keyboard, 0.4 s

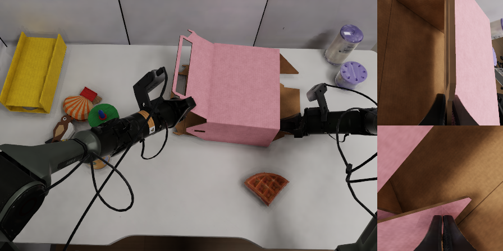R 253 823 367, -84 51 19, 50 60 62, 0. L 9 705 369, 68 45 58, 59 -81 -6, 2. Camera 863, 1 91 40, 100 -1 0

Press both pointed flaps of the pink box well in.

R> d27 r25 w21 i6 l4 L> a1 x2
